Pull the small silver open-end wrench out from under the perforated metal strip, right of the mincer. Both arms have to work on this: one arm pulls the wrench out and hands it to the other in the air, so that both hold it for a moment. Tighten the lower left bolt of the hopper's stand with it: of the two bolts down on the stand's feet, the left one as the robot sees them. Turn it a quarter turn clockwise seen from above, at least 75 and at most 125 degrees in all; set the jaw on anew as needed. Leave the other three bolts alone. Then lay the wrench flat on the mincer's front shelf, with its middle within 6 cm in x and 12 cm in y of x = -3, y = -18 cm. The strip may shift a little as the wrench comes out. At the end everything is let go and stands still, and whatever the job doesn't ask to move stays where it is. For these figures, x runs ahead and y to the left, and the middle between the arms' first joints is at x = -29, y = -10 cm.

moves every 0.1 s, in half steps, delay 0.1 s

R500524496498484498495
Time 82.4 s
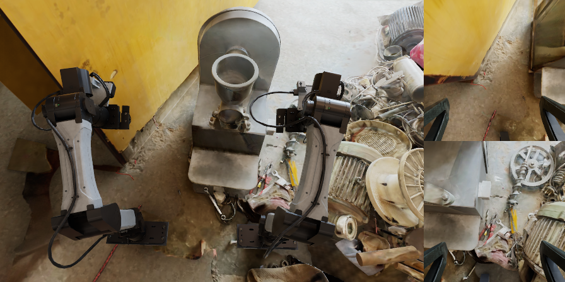C560 R564660360503587548600499496098 L423661364501587549600500498098

R501550494496470497495
R505568489493462495487
R510568487495460495489
R512566486495460493495
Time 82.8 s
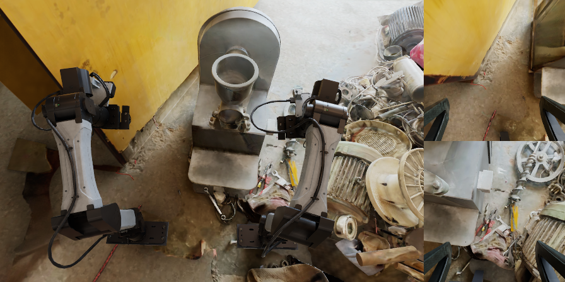C560 R565671359499590543600499506087 L423661364501587549600500498098

R507540491499468494500
R507542493498470496489
R514550496496472497489
R517568494490472497494
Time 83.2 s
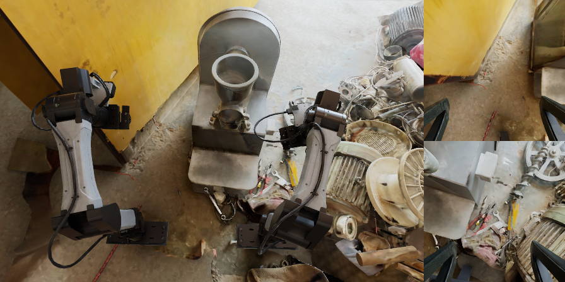C560 R568682357495593537598497521074 L423661364501587549600500498098

R514558496490474497500
R516562496490474497489
R519566494491474495489
R521578489489472495495
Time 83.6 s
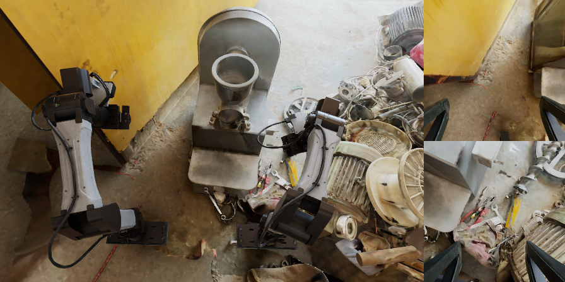C560 R571693356493595530595497532064 L423661364501587549600500498098

R517564490490476497500
R521564487489476495489
R525568489489476493489
R528580482485474492495
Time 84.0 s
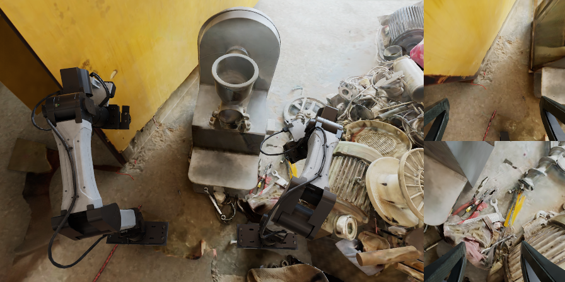C560 R574705355491597523591498542053 L423661364501587549600500498098

R524564483485478492500
R519566488487478494489
R513570494489478495489
R509586491486478498494
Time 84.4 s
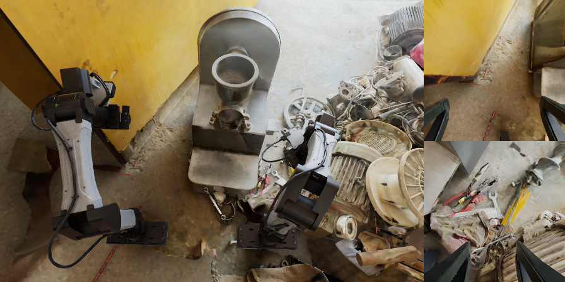C560 R576717354492598516586499551043 L423661364501587549600500498098

R507570489486482500500
R501568496492490499500
R496570502498498500500
R490582501496504502500
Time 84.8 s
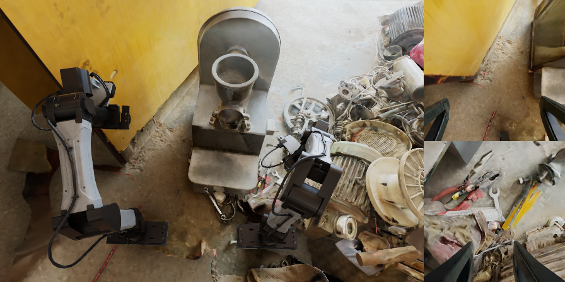C560 R577728354491599511583501555043 L423661364501587549600500498098

R487562496495506505500
R484562504496504502500
R482562516
R480568517
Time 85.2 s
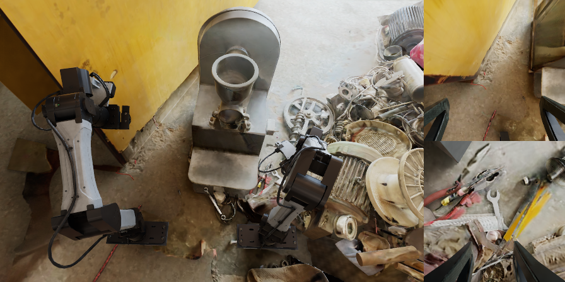C560 R576739355491599512584501554043 L423661364501587549600500498098

R481554506
R485544508498502500500
R489536509502500500500
R489536507
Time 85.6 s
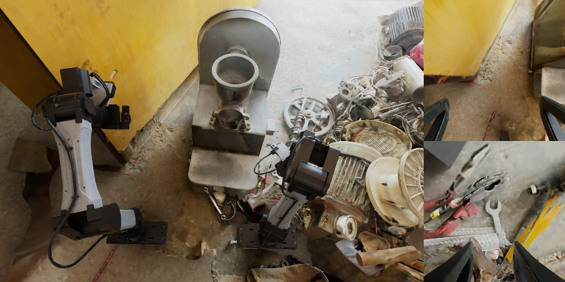C560 R574749358491599512584501554043 L423661364501587549600500498098

R488532503
R488524503
R490520501
R490518503500498500500
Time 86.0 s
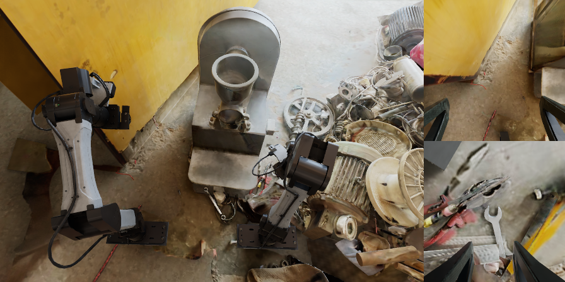C560 R573753358491599512584501553043 L423661364501587549600500498098

R490520503
R490516501
R490514499
R490514501
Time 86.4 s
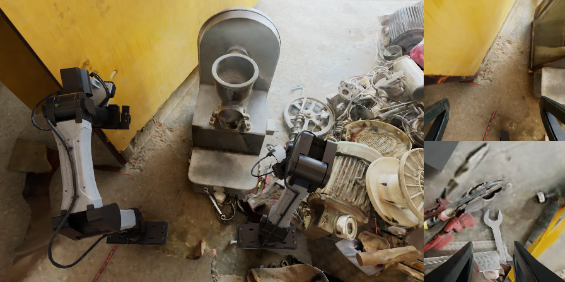C560 R573755359491599513584501554043 L423661364501587549600500498098

R492512501
R492510499
R494506499
R494504501
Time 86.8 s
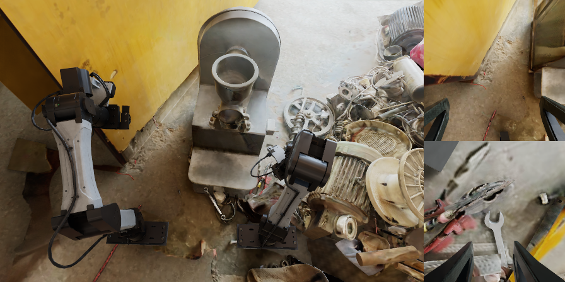C560 R572756359491599512584501554043 L423661364501587549600500498098

R494504501
R494504501
R494504501
R494504501
R496504500
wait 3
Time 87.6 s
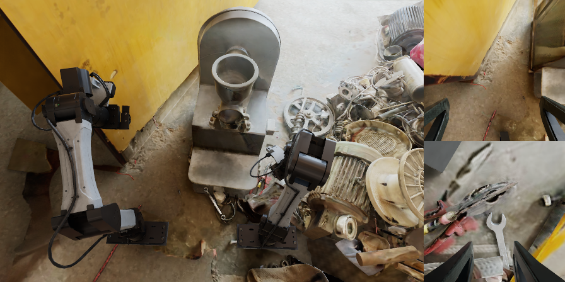C560 R572757359491599512584501554043 L423661364501587549600500498098

hold
R501512510502498498500
R502526520503496496500
R500536518
R502532516502498498500
R504524516
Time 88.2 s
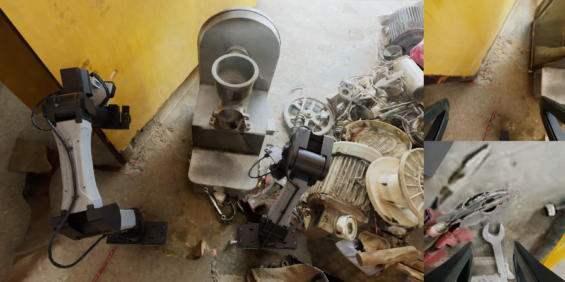C560 R571762361492599513583500556043 L423661364501587549600500498098

R504518516
R506514513
R506510515504498498500
R508508517
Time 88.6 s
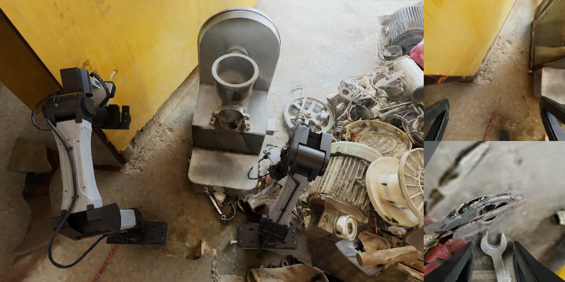C560 R571766361492599513583500556043 L423661364501587549600500498098

R508508517
R505508511504500500500
R503510506
R503510506502502500460
R502510502500502500460
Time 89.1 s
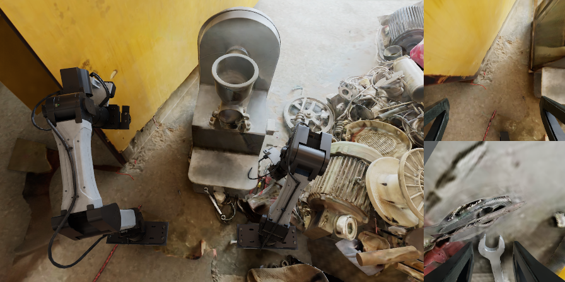C560 R571766362492599515583499556034 L423661364501587549600500498098

R501508496498502500476
R503508496498500498476
R503508496498500498476
R503508496
R501508496
R501508496
R501508496
R501508496
R501508496
R501508496
R501508496
R501508496
R501508496
R501508496
R501508496
R501508496
R508490519504510503490 L509506495
R513472543511522507490 L519512488502498500500
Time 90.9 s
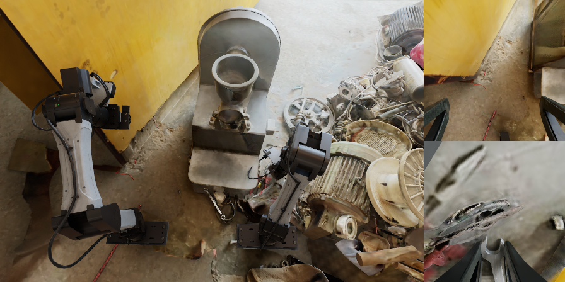C560 R571766363491598515583498556026 L423661364501587548600500498098

R519462558515528508490 L522514483
R525450569523534509490 L541514477510500501495
R525442573530538510490 L559518473514502498495
R519448558525530509490 L545514474512502499500
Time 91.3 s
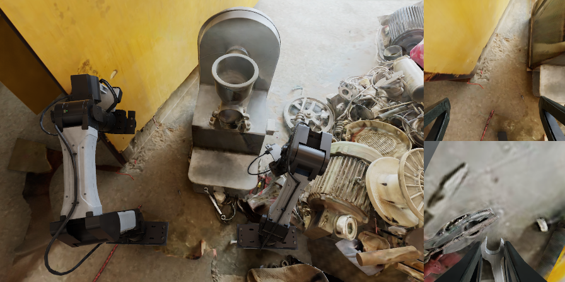C560 R572764367491598519589499546026 L429665362502587549600500495095

R515452542522532511490 L545514476510500497500
R510460529520532514490 L552520477512502499500
R514460531522536513490 L565528474512506497492
R516460532522540513490 L561526470512504497492
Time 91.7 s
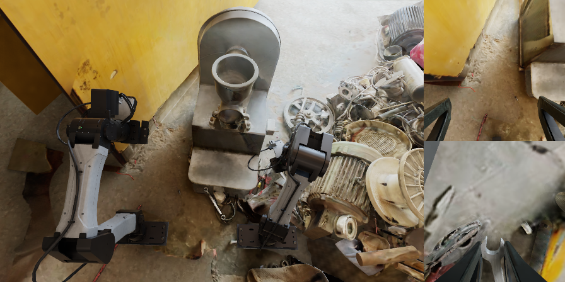C560 R573762371491596528595500531026 L440670357507584554599500488090

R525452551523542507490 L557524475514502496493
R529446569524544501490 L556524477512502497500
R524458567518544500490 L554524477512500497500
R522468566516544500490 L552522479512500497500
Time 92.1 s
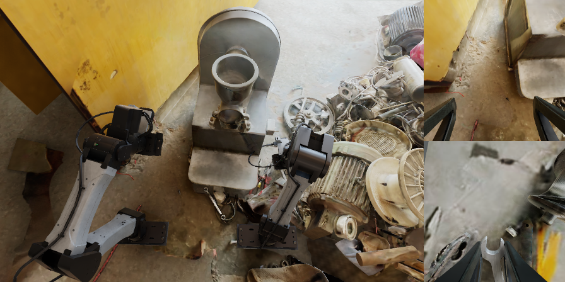C560 R576761374496594534599500513026 L450675353511581557598499481083

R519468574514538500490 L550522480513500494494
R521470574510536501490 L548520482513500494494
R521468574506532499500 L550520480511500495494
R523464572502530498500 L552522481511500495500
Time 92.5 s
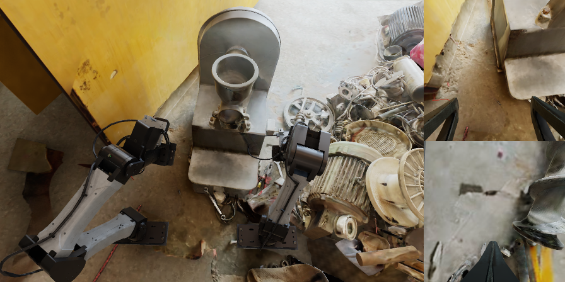C560 R577757384501592538600501494000 L463680349518577561596499474076

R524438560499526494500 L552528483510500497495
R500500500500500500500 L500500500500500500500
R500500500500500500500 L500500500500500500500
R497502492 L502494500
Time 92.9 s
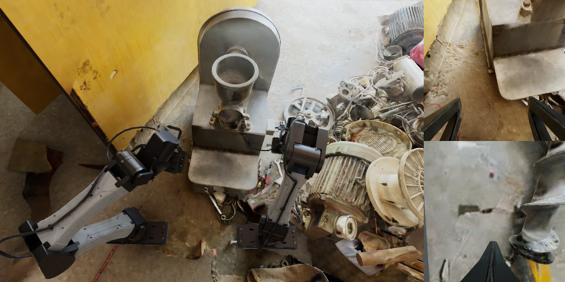C560 R577756387504593536599500488000 L467684347518577561596499473072

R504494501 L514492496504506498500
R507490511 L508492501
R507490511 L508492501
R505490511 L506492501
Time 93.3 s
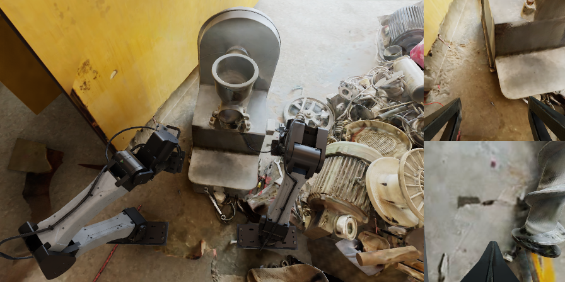C560 R577756386503594534599501488000 L468684347519577561596499471072

R505490511 L506492501
R508490513 L506492501
R508490513 L506492501
R508486499493486495514 L506492501
R510480487483472492508 L504492501
R511482476477466491511 L502494500
R516480482479466491505 L502494500
R517484490485472492500 L502494500
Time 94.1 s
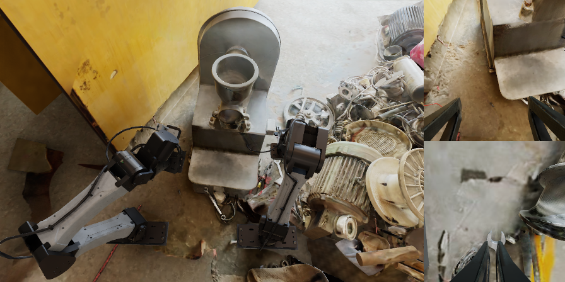C560 R574757378499598517600501501014 L468683347520576561596499470072

R517486494489476491512 L500494500
R515488494489480493512 L500494502
R515492492489484495506 L500494502
R515492494491486495500 L500494502
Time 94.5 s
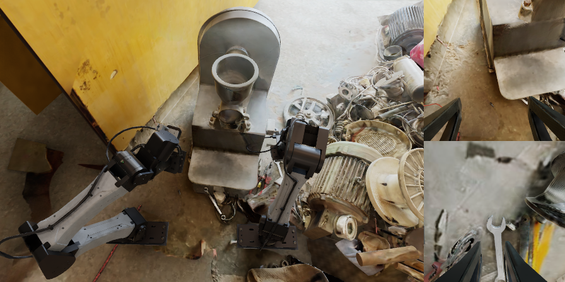C560 R574756374499600509599500511026 L468683347520576561595499470072

R514492500495490495500 L500494502
R514492502496492497507 L500494502
R514492500494494497507 L500496500
R512492501494494497500 L500496500
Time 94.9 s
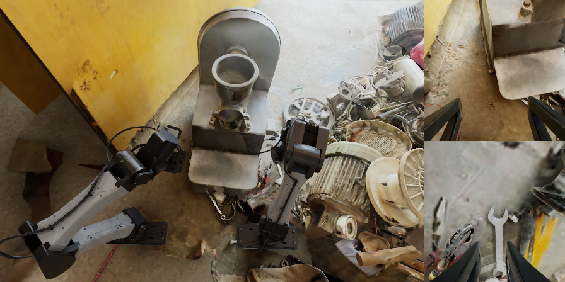C560 R574756372499600504599500514030 L468683347520576561595499470072

R512492502496496499500 L500496500
R513492506498496498500 L500496500
R511492511 L500496500
R512492513 L500496500
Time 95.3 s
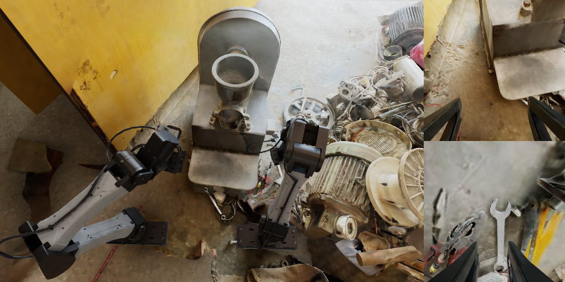C560 R574757370499600500599501515032 L468683347520576561595499470072

R514492512 L500496500
R514492512 L498496500
R514492512 L498496500
R514492512 L498496502
R514492512
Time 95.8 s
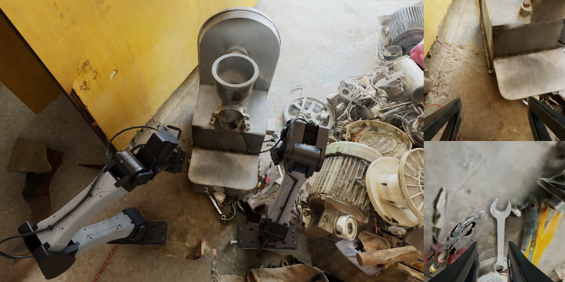C560 R574756370499600500599501515032 L468683347520576562595499470072

R514492512
R509494511
R507496505
R504498500
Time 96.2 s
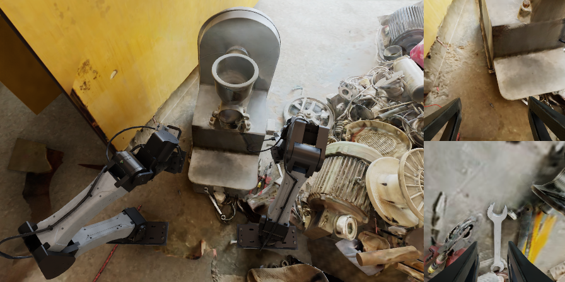C560 R575756372500600501599500517032 L468683347520576562595499470072

R504500500
R504500500
R504500500
R504500500
R504500500
R504500500
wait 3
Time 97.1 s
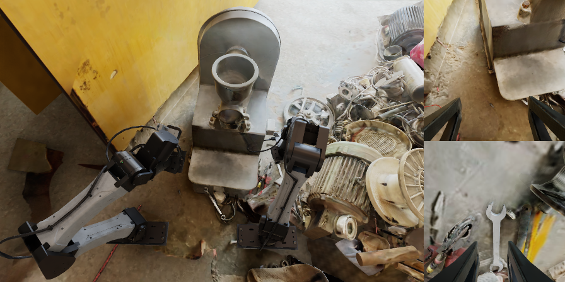C560 R575756372500600501599500517032 L468683347521576562595499470072

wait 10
R502516498
R504534498498502502500
R501532494
R501532494
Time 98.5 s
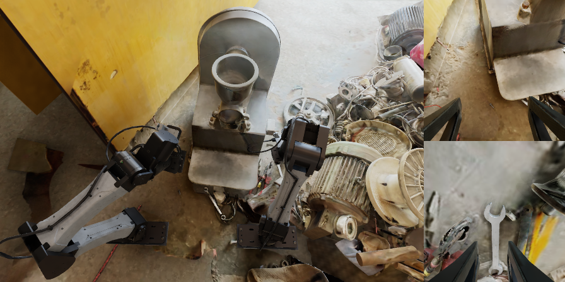C560 R576760370499600498599502516032 L468683347521576562595499470072

R502526502
R502528498500500502500
R497522494
R495518495499500504496
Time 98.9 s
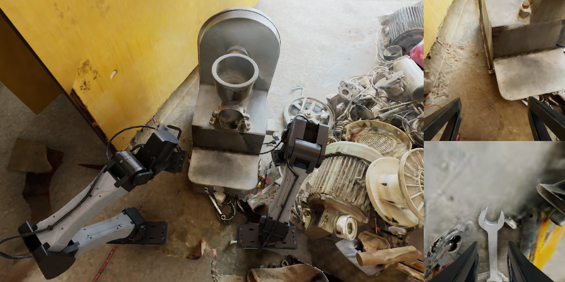C560 R577764370499600498599502515032 L469683347521576562595499470072

R496516499
R498518500
R498514500
R496512499
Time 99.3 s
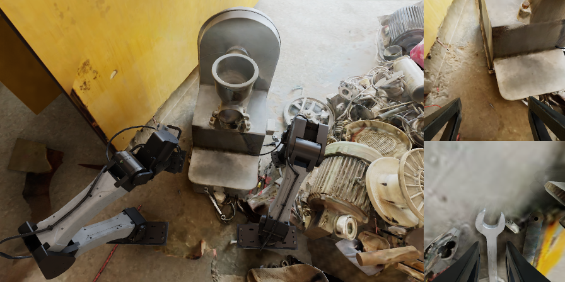C560 R577766370498600497599502515029 L469683347521576562595499470072

R496512500
R496508500500500500500
R498506500
R498506502500498500472
R496506500500498500472
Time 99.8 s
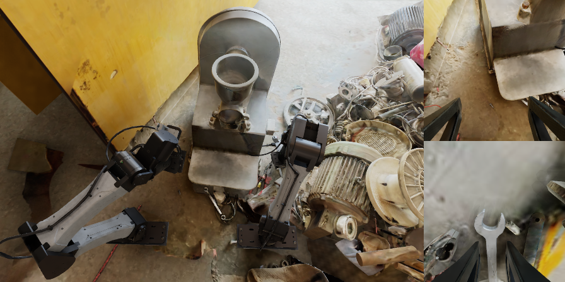C560 R577766370499600497599501515010 L469683347521576562595499470072

R494506499498498500491
R494506501500498502492
R494506501500498502492
R494506501
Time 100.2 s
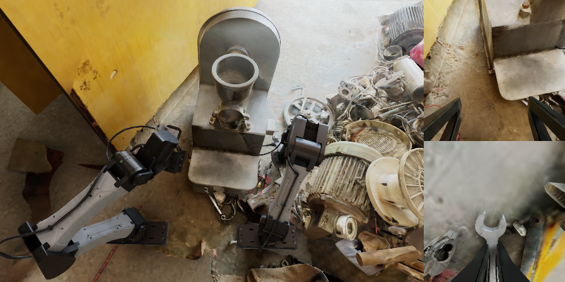C560 R577766370499600497599502515010 L469683347521576562595499470072

R494506501
R494506501
R494506499
R494506499
R496506499
R496506499
R496506499
R496506499
R496506499
R496506499
R496506499
R496506499
R488494518502502504492 L508512499502496502473
R481482539507504509492 L516526498504494503473
R481476557513510508492 L529536492507496505487
R478472569517514506492 L534548486507496507500
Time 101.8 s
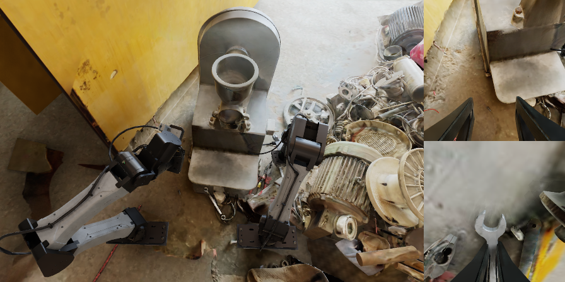C560 R578765374498600499599502515010 L473683347524573564595498467045

R479448561517524504492 L538552481507498507500
R482428551514530502492 L536550481507498505500
R489424540514530502492 L524544485505498505500
R488406518514536500492 L528544482507500505500
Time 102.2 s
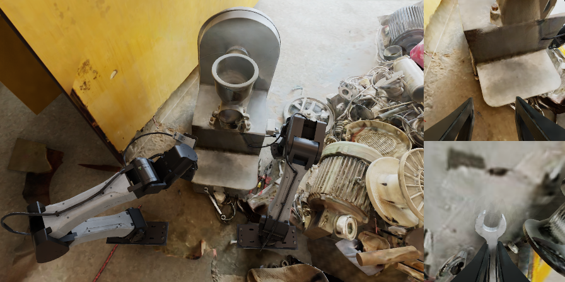C560 R576762380497600503600502505010 L483687343528571565593498462045

R488390499512542499492 L538546479507502505500
R484398488508540499492 L532546480507502507500
R474414467504542500492 L530546482507502507500
R463428444500544500492 L532544482509502505500
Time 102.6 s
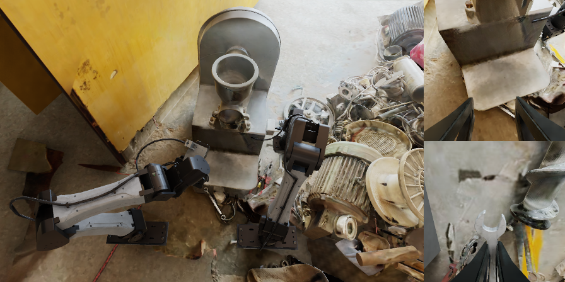C560 R576750380499600507599502490010 L491690340533568566590498457045

R460434436498542502492 L532546482507504505500
R460430438500544500492 L532550480507504507500
R462430436502546500492 L534550480507506507500
R459434432500544500492 L534550478507506507500
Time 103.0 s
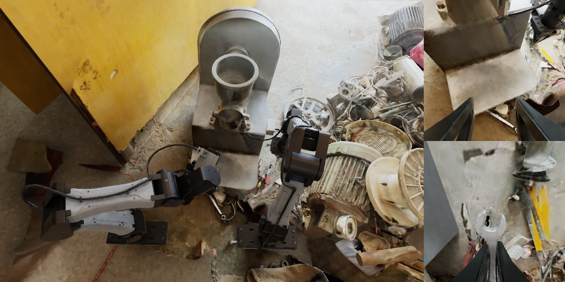C560 R570740370498600504595503469010 L503694336540564565587497450045

R458432435500546500492 L534552478507506509500
R456432439502548500492 L535552477507508509500
R459436443502546498492 L532552478507508511500
R459438443502548498492 L530552478507508511500
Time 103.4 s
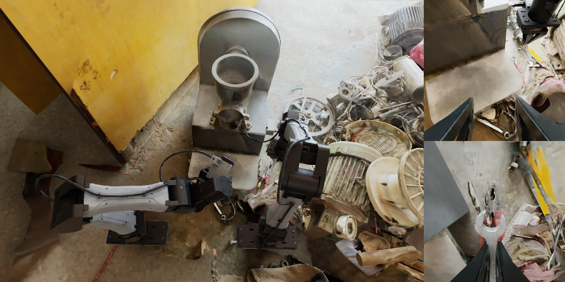C560 R564731362497600504588504453010 L511697332545562564583497445045

R456440441502548500492 L530552478509508509500
R459446443502546500492 L524550481509506509500
R455448443502546500492 L514546486507506511500
R454452441498546500492 L507542491507504511500
